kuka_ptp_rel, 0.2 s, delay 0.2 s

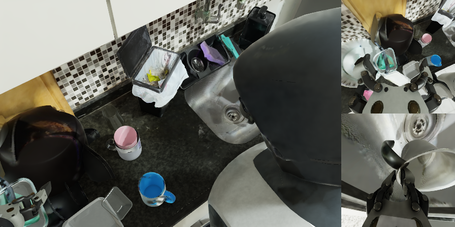R joints -50 -11 36 -104 -29 -40 69, 305 -405 101, -6 2 -100, 92 -38 -6, 12. L joints 111 -30 -161 -118 -8 -17 -81, 353 440 495, 75 -31 -59, -39 -92 -1, 121. Camera 22 272 1107, 42 -30 -86, -58 -81 0

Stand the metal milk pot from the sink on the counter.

R: PTP_REL {A1 2.74, A2 1.15, A3 1.45, A4 -4.05, A5 5.52, A6 0.06, A7 6.36}
R: GRIP(0.0)
